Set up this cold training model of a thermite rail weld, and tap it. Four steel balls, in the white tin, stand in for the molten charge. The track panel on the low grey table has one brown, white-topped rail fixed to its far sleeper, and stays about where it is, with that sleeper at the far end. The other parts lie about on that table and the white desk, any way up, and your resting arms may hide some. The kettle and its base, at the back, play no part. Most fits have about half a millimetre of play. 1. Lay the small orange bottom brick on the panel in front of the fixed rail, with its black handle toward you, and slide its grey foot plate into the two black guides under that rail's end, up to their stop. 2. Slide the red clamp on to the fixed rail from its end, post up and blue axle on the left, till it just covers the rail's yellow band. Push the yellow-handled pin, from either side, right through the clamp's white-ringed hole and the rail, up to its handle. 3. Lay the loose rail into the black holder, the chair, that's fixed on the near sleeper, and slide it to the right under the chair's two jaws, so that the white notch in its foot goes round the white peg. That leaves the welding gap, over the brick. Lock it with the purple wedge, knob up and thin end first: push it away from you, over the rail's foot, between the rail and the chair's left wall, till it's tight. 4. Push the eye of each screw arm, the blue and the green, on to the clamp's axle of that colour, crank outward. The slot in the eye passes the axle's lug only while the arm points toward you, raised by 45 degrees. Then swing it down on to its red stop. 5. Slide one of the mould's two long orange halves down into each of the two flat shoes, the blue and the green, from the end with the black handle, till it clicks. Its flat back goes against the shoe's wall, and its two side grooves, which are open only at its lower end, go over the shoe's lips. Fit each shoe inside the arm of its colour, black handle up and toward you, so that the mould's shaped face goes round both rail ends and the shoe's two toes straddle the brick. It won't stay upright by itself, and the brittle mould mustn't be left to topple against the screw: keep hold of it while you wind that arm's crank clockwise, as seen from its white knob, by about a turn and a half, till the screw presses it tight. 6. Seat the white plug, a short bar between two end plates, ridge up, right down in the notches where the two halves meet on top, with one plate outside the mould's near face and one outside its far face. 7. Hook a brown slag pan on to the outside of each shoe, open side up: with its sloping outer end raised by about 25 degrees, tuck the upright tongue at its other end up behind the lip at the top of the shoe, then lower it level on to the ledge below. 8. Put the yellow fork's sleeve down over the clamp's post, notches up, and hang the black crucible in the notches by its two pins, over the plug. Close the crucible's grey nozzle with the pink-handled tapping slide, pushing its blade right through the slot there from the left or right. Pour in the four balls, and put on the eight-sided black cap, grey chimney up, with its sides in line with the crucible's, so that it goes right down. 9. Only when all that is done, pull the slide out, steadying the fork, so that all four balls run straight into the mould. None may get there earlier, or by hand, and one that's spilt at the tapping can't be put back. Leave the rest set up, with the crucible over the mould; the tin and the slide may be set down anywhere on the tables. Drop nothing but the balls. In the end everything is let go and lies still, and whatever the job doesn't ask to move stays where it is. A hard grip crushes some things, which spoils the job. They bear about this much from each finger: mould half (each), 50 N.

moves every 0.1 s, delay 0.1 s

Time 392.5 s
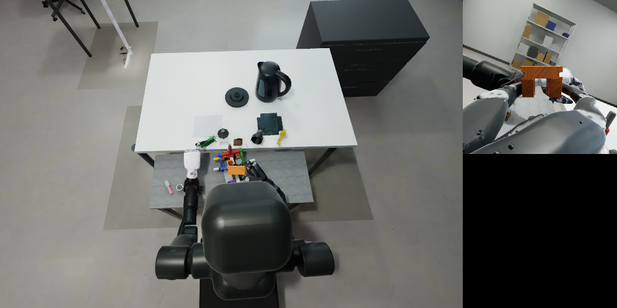C567 R504741331401487497502460592038e555765248 L450756370496545589519412544038e445765259

L501492495488492489500
L500490495487491490500
L498488497487491491500
L498487498488491491500
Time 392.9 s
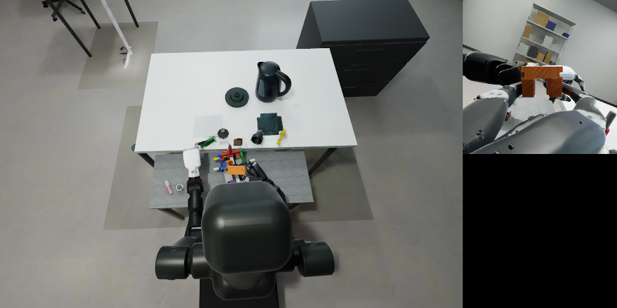C567 R504741331401487497502460592038e555765248 L449755368494562578501422562038e453766257

L498486501488490492500
L499484503488490493500
L501483504488491493500
L501484505487492493500
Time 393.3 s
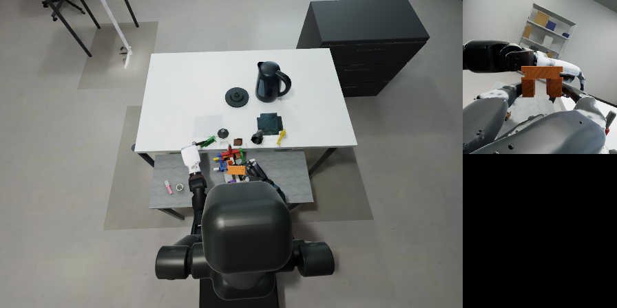C567 R504741331401487497502460592038e555765248 L447754368491578562484437576038e460764261

L502486505487492493500
L502486506488492493500
L504488506488492492500
L504489506487493492500
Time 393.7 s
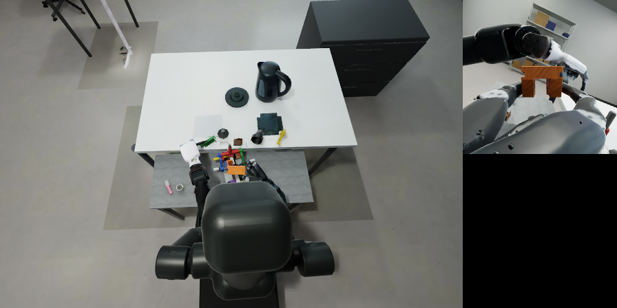C567 R504741331401487497502460592038e555765248 L446752368492590543469456585038e466760271

L506491508487493491500
L506492509487492491500
L507494511487492491500
L507495513489493492500e521472530
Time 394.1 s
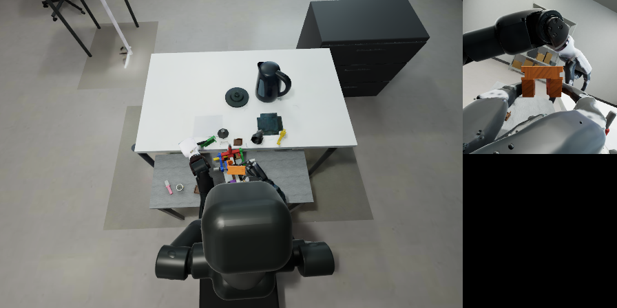C567 R504741331401487497502460592038e555765248 L446751370500597524455478587038e470753282

L506495511494496494500e520477520
L508497509495498494500
L506499508494497495500
L504500509493496496500
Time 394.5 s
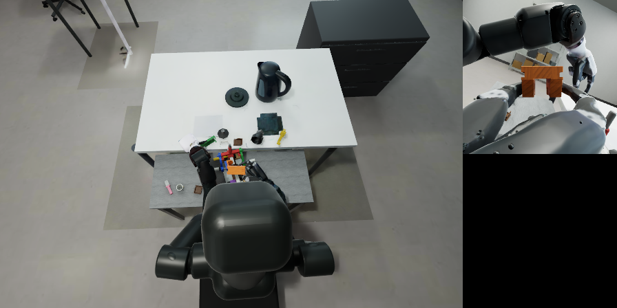C567 R504741331401487497502460592038e555765248 L447751373507599514448491585038e475745290

L504498510493495496500e515477517
L504498507496497497500e517481511
L507497505500500497500
L507498502
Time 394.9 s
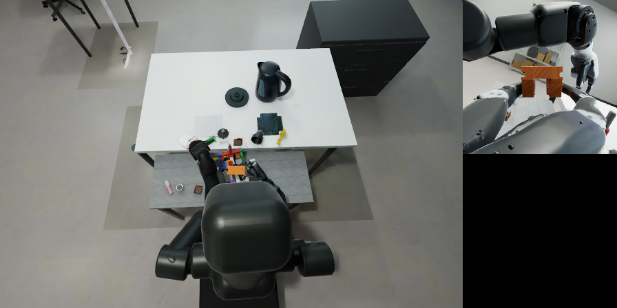C567 R504741331401487497502460592038e555765248 L446751375511599507442500581038e478739295

L503499501
L503499501
L503499501
L502499501
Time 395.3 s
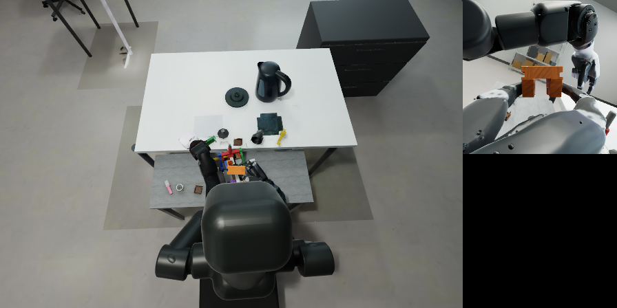C567 R504741331401487497502460592038e555765248 L447751376511599508442500582038e479739295

hold
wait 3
L502507500
L503514501
L503517500
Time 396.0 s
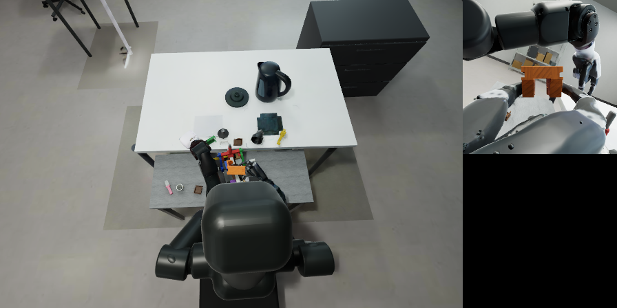C567 R504741331401487497502460592038e555765248 L448751377510599509443499582038e479739295

L501518498
L500515498e507500496
L501513499e508498497
L502508498
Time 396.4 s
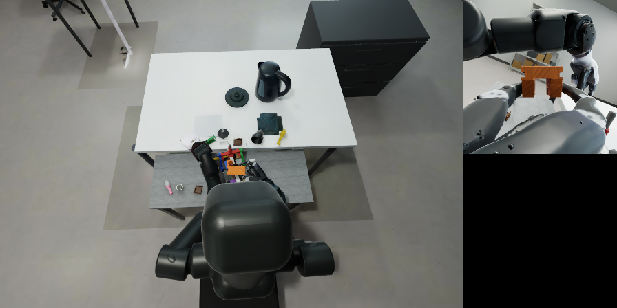C567 R504741331401487497502460592038e555765248 L448756377510599509443499582038e480740294

L500502499
L498500499499500500463
L498500499499499500463
L497499500500499500491
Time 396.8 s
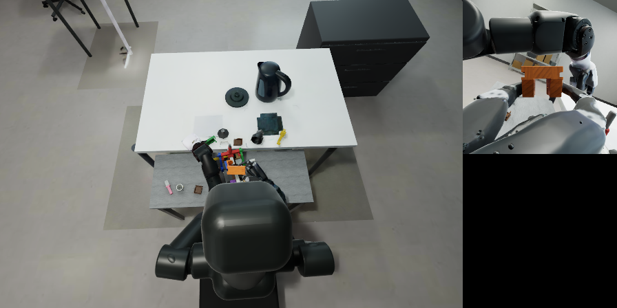C567 R504741331401487497502460592038e555765248 L449758377511599508443500582013e481739293

L498499500500499500494
L498499499500499500494
L499499500500500500494
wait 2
L501495500
L502490500
L501486500
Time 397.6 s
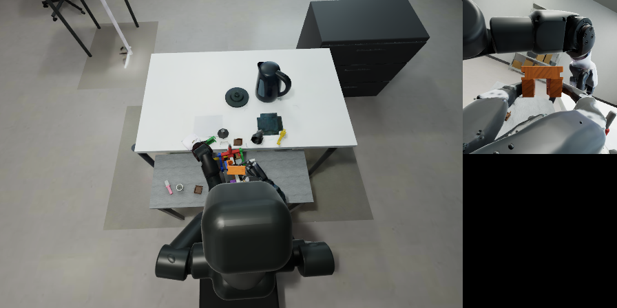C567 R504741331401487497502460592038e555765248 L449758376512599507443501582012e482739294

L500483500
L500480499
L500477498
L500484500
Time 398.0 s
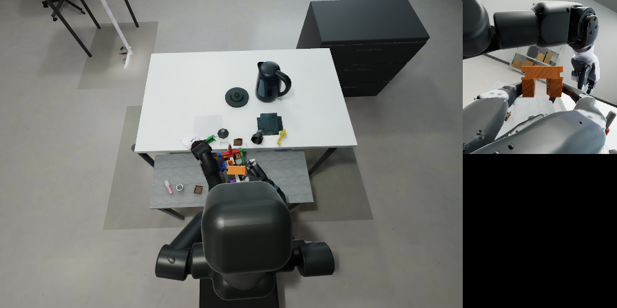C567 R504741331401487497502460592038e555765248 L449752375512599506442502582012e482737295

L500492501
L500498501
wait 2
R504491501494503501490 L490492505504504503494
R508482502488506502490 L481485511508506505494
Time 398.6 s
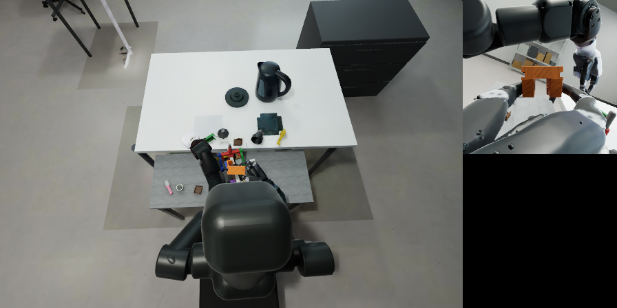C567 R504741331401487497502462593038e555765247 L449749376512599507444500583012e481737296

R508475497486508503490 L471478513511507508494
R507476493486509502490 L467476511512507510494
R506475491488510504490e489500486 L475475508511508512494
R506472492490511507490e536500494 L484476504510509513494
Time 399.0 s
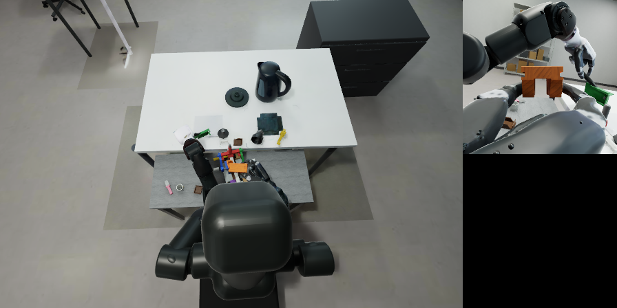C567 R506733331402486511513482597039e554765244 L441740380503598520455483588013e475739297

R506477497492510510490 L497476501509510514494e478514495
R507491500492507505490e563493518 L504477498508510515494e479514494
R511498509492508505490e530495515 L512479496507510516494
R510497513493508508490 L518481494507510515494
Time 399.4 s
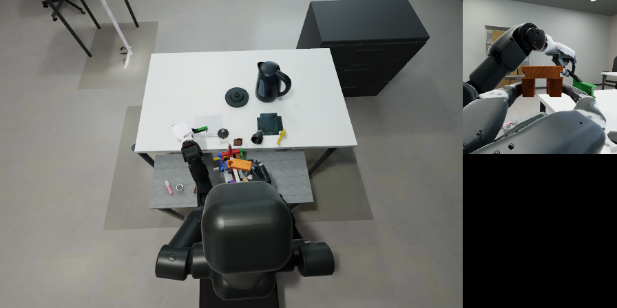C567 R510726332408475528530499596039e569764246 L441730381488594532472466590013e469743295

R506500515491508510490 L525480492507509515494
R505503516489508510490e496500512 L528480490508509515494e488512491
R502502510493505506490e506498513 L521488493505506509494e484510494
R497504508494502504490 L520489491505505508494
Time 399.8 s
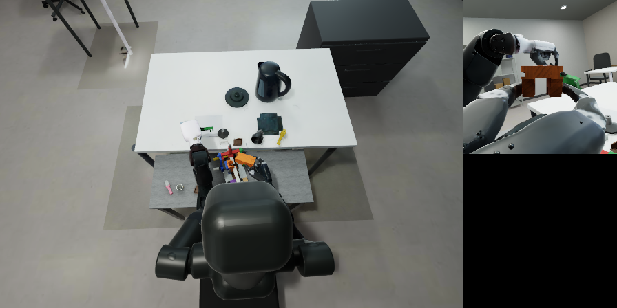C567 R513727337415469542539516591039e568764249 L452722378475587543492454588013e467746292

R497508509491503505490 L519486489507505510494
R497508509491503505490 L521486490507506508494e492506495
R487507503493499506490e500498511 L524486488507506508494e490506495
R479508500493496507490e501498512 L524483486508505509494
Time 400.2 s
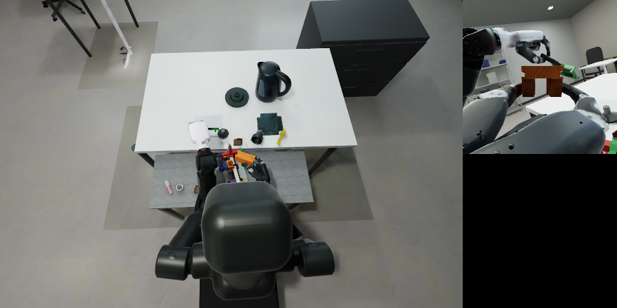C567 R512730340419468549541529587039e567764252 L460717375469580551503447585013e465749290

R478508498493495505490 L522484487508505508494
R482507498497495507490 L524485485509506507494
R481506497500494510490e504499502 L525483482510506507494
R483508496500495510490e508498504 L524485483509506506494e491505496
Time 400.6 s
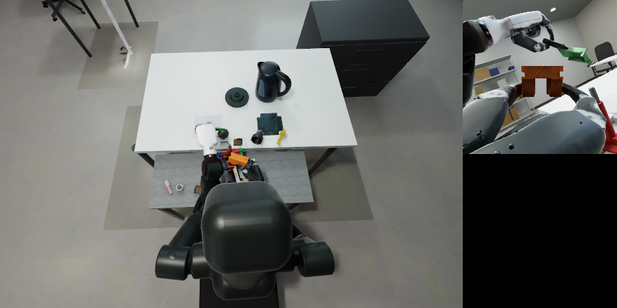C567 R504732339419463546531538587039e567764254 L468710370463570561514439578013e463750288

R487511496503496509490 L524484482510506505494e488505497
R494510498506498511490 L522482480512506506494
R497511498504500509490 L516486483510505505494
R499515495503501507490 L518486481511506504494
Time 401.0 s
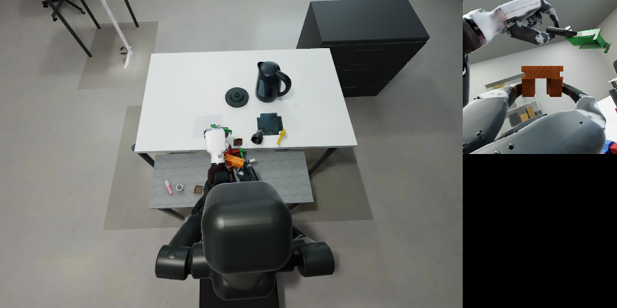C567 R500733338423450539521537591039e568764254 L477704364463559572525432569013e462752286

R501512492507501509490 L519484478513507504494
R501511494505501507490 L515489483510506503494e486504498
R500511497 L514491482510506503494e482504498
R499504499 L516488478513507505494
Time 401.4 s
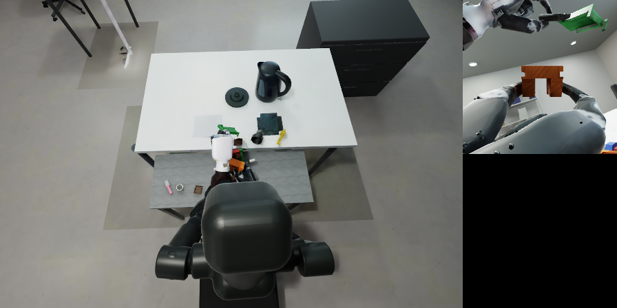C567 R500738335429439536518533592039e565765248 L485698357467544584535423554013e459754283

Re491501494 L513491483509506503494
Re490501493 L513497483508508502494
L516497479511511503494
L520506474510514503494
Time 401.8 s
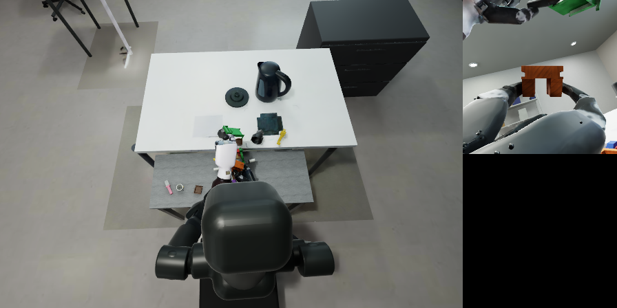C567 R500738335429439536518533593039e563765246 L491694350474530592544419538013e454756281

L520516476506516501494
L518526480501516499494
L514532483497516497494e490516464
L508524490496510498494e501514468
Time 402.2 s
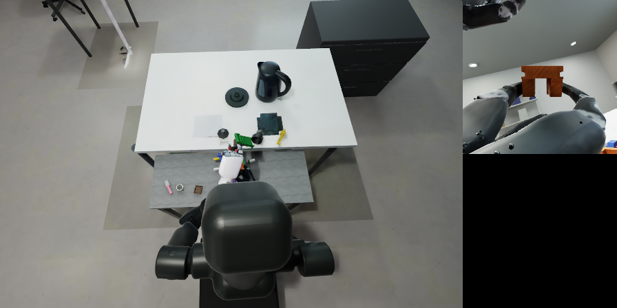C567 R500738335429439536518533593039e563765246 L500698341497521598551416520013e447760274

L504527492493507496494
Re494501496 L507529490491510492494
Re494501495 L508532486490511490494
L507533484489510490494e506511458
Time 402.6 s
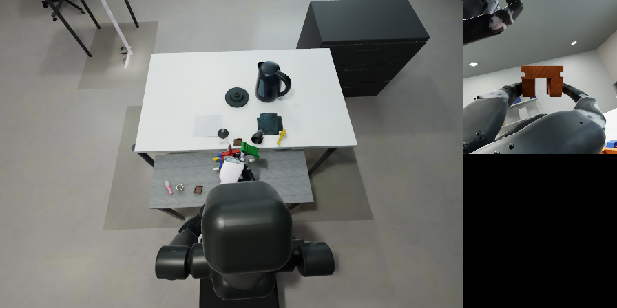C567 R500738335429439535518533593039e562765245 L504707336514529595546414519013e447764263

L504530484490509489494e510511454
L500527485490507489494
L498519491493503493494
L495516495497500498494e504503477
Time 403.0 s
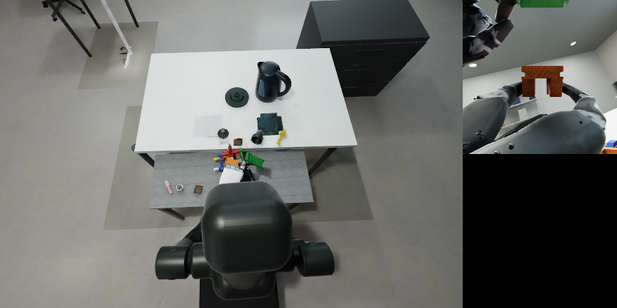C567 R500738335429439536518533593039e561765245 L506717330530536588537410524013e448767250

L494515497e503502478
L493516497
L495513498
L496510498
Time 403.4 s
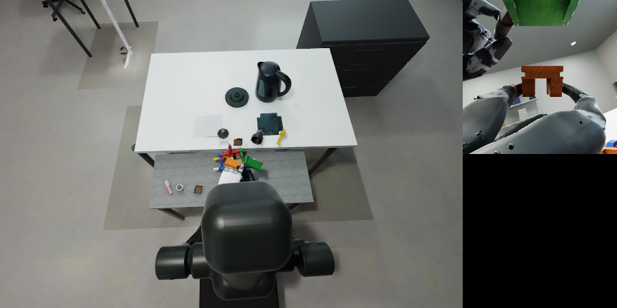C567 R500738335429439536518533593039e561765245 L505721329531536588536410524013e449768244

L496509499
L495510498e502501487
L495510498e503501487
L495510499
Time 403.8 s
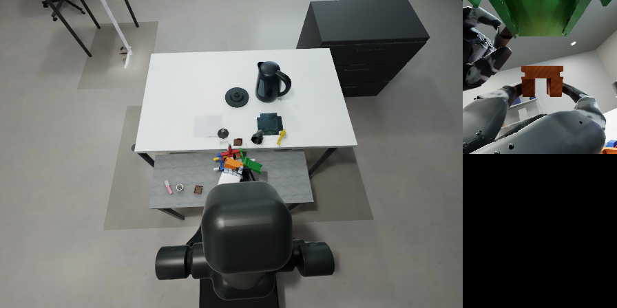C567 R500738335429439536518533593039e561765245 L504724328531536588536410524013e449768241

L497507499
L498504500
L498502500
L498501500
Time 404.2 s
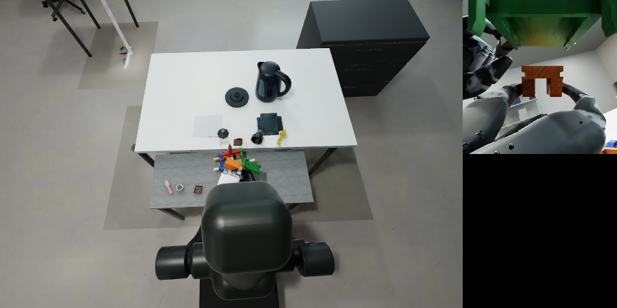C567 R500738335429439536518533593039e561765245 L503726328531537588536410525013e449768239

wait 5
R504496501499501500490
R508493503
R509491503
R507493503499501501490
R506494502
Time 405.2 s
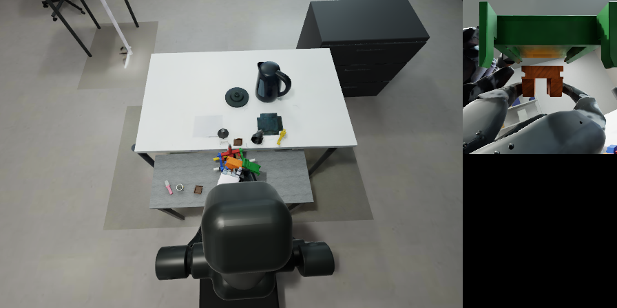C567 R501736335430439537518534592039e561765245 L503726328531537588536410525013e449768239

R504494502
R503496502
R502499501
hold
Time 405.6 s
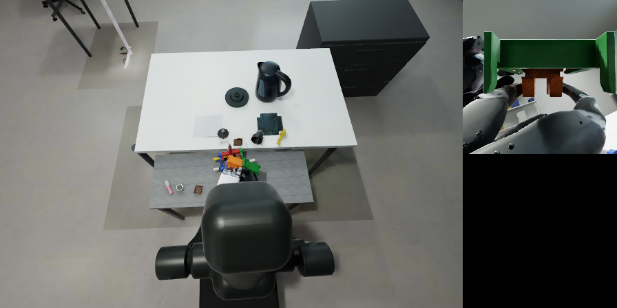C567 R502734336430439537519535592039e562765245 L503726328531537588536410525013e449768239

hold
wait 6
R500500499500500499490
R499500497499501498490
R501499497
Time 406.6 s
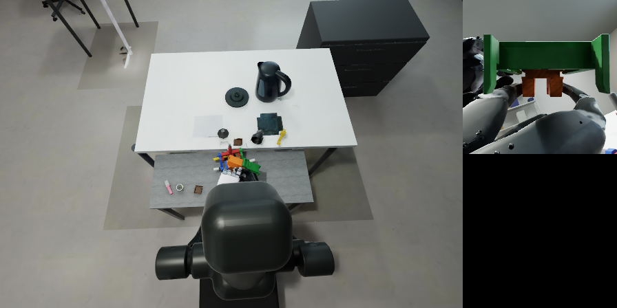C567 R503734336430439538519535592039e563765245 L503726328531537588536410525013e449768239

R504498498501500501490
R505498498
R505500498
R505500499
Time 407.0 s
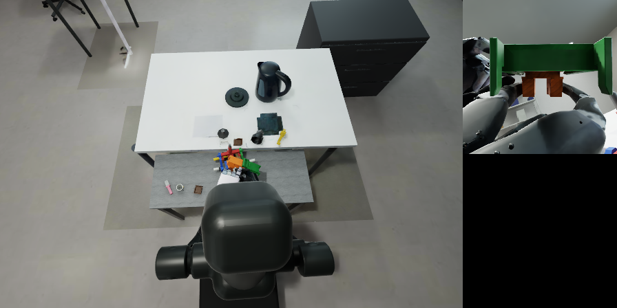C567 R503734335430440538519535592039e563765245 L503726327531536588536410525013e449768239

R505500499
R505500498
R505500498
R506501498
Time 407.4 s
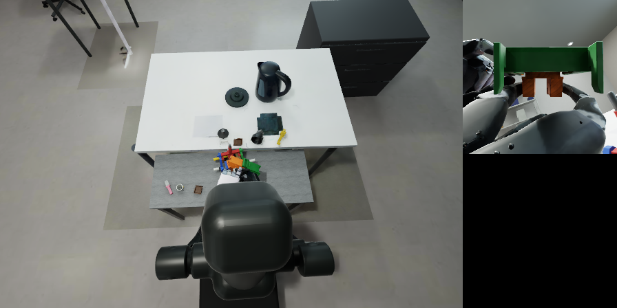C567 R505734335430440538519535592039e564765244 L503726327531536588536410525013e449768239

R506501498
R506501497
R506501497
R505500498
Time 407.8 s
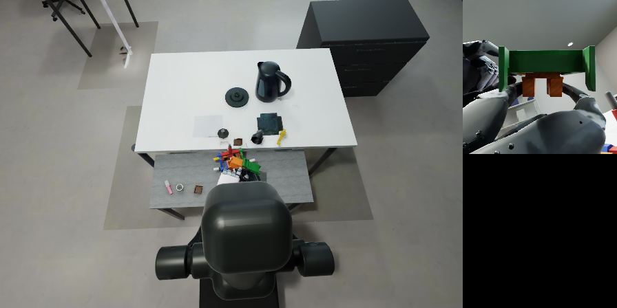C567 R506735335430440538519535592039e566765244 L503726327531536588536410525013e449768239

R503500499
hold
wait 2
R501500499499504500490
R501501499498507499490
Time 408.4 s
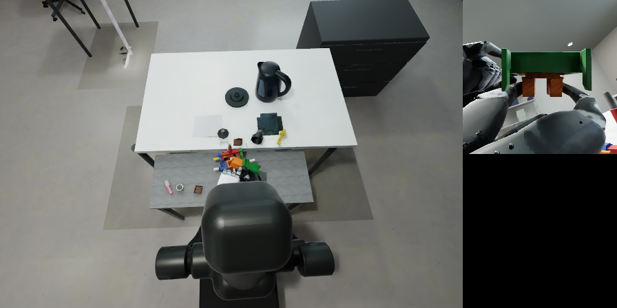C567 R507735334430440538520535592039e566765243 L503726327531536588536410525013e449768239

R501501498497509500490
R501500498497508501490
R504501498498505501490
R507501498499503501490
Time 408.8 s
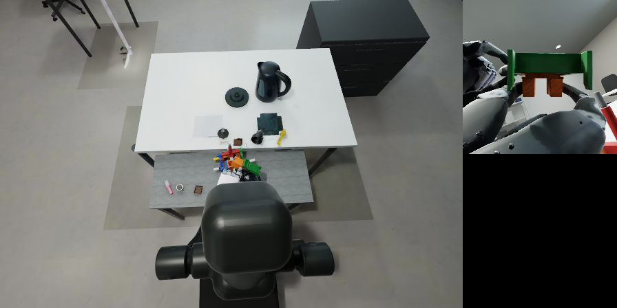C567 R508736334433442546529537588039e562765240 L503726327531537588536410525013e449768239

R510502497
R511502497
R511503498 L498500501
R511503498 L497500502
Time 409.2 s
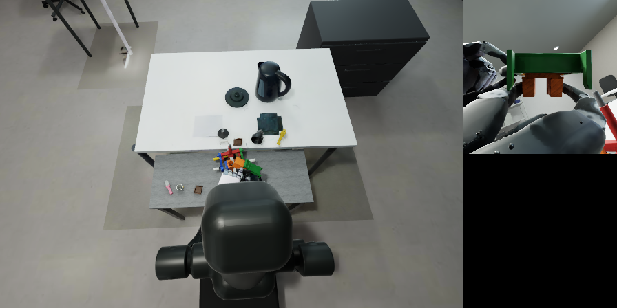C567 R510736333434442547529538588039e563765238 L504726327532537587536410525013e449768239

R512503498 L497500502
R513503498 L497499502
R511502499 L497499502
R508501500 L497499502
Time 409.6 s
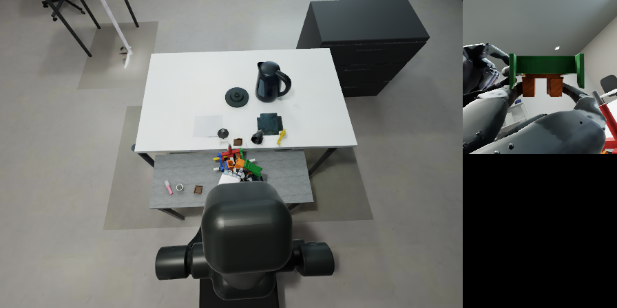C567 R512737332434441547528538588039e565765237 L504727327532537587536410525013e449768238

R506500500 L498500501
R506500501
R506500501
R506500501
R505500501
R505500501
R504500501
R503499501
R503499501
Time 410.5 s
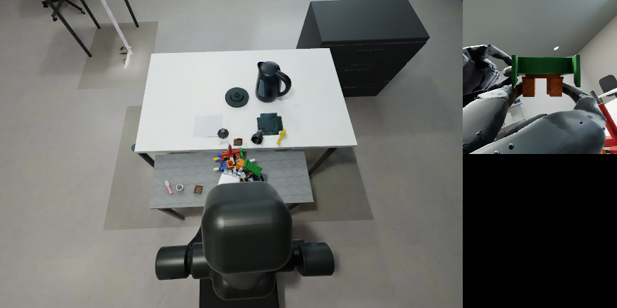C567 R513737332434442547529538588039e565765236 L504727327532537587536410525013e449768238

R502499501
R502499501
R502499501
R502499501
R502499501
R502499501
R502499501
R502500501
hold
R501501499499504500490
R501502498497507499490
R503502498496507500490
R505501498497506501490
R507501499499504501490
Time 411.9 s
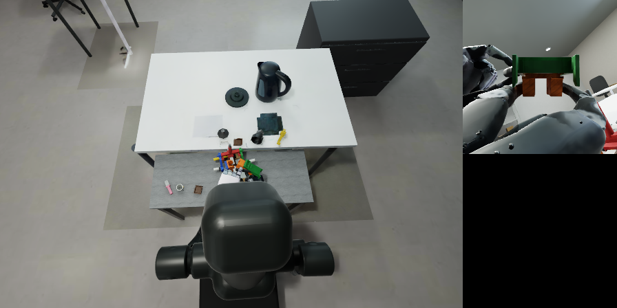C567 R514737331436444553535540585039e563765234 L504727327532537587536410525013e449768239

R506501500499503501490
R505501500
R504500501
R503500501
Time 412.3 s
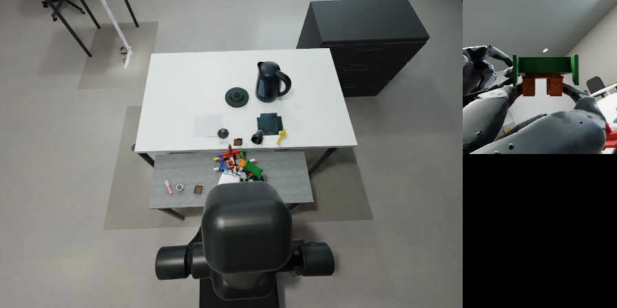C567 R514737331438444555537541584039e561765232 L504727327532537587536410525013e449768239

R503500501
R503500501
R503501501
R503500502
R503500502
R503500502
R503500502
R503500502
R503500502
R503500502
R503500502
R501500501499504499490
R498501500498506498490
R500502499496505495490
R502503499494504494490 L501499499
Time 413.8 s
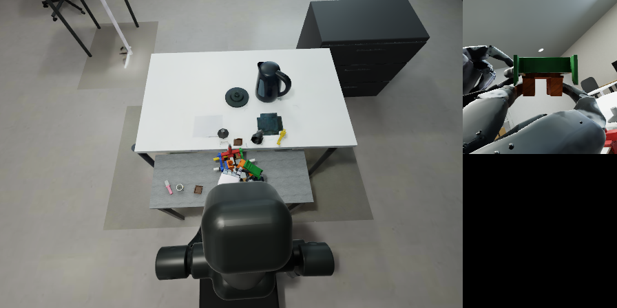C567 R514737330439446558542541581039e560765231 L503727328531537587536410526013e449768239

R503502499497503496490 L502499498
R503502499499503500490 L502499498
R504503500501503504490 L502499498
R505504501503503507490 L502499498
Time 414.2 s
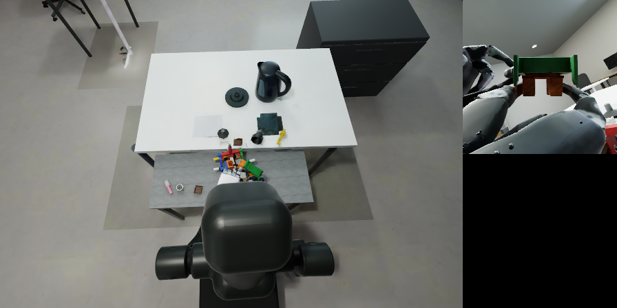C567 R515737330439450561545541579039e558765230 L503727328531538587536410526013e449768239

R505504500503503508490 L501499498
R505503500503503508490 L501499498
R506503500501503504490 L501498498
R507503500498503499490e493499493 L501498498
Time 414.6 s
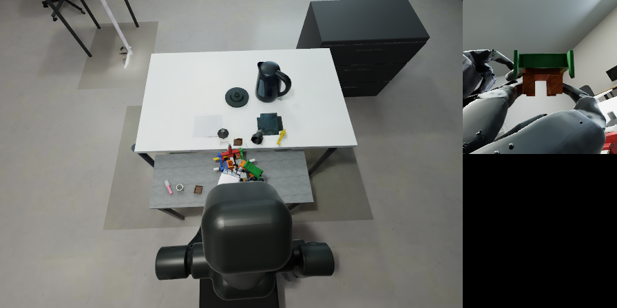C567 R516738329446441560543542580039e556764228 L503727328531538587536410526013e449768239

R508503499496503496490e496499494 L502498498
R508504498495503495490 L502498497
R507504499496503496490 L502498498
R506504501498502498490 L501498498
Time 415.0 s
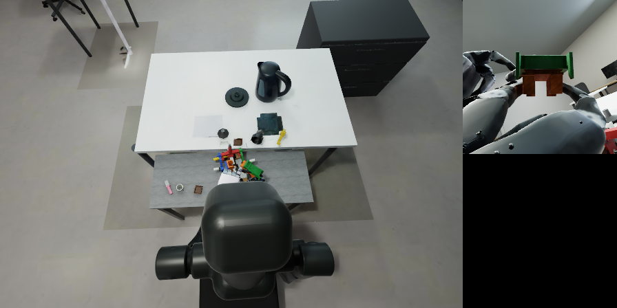C567 R517737328445445562546542578039e555764227 L503727328531538587536410526013e449768239

R505504502 L501498498
R504504502 L501498498
R504505502 L501498498
R504505502 L501498498
R504504502 L501498498
R504504502 L501498498
R504504502 L501498498
R504504502 L501498498
R504504502 L501498498
R504504502 L501498498
R504505502 L501498498
R505507502 L501498498
R506508502497501499490 L501498498
R507506501498501499490 L501498498
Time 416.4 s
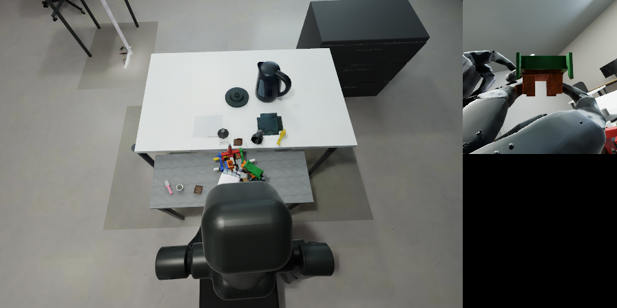C567 R517738328444445563546542578039e556764226 L503727328531538587536410526013e449768239

R508504500499502499490 L501497498
R508504500 L501497497
R508504500 L501497497
R508504500 L501497498
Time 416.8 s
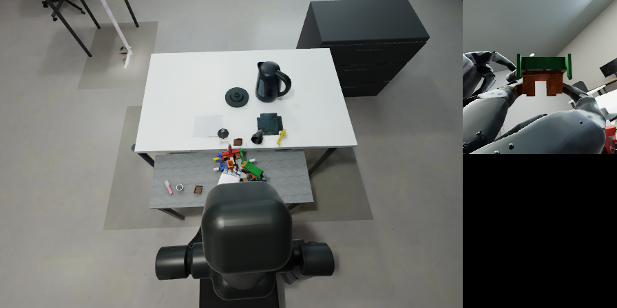C567 R518738328444446563546542578039e556764226 L503728328531538587536411526013e449768239

R509504500 L501497498
R508504500 L501497498
R506504501 L501497498
R506504502 L500496498
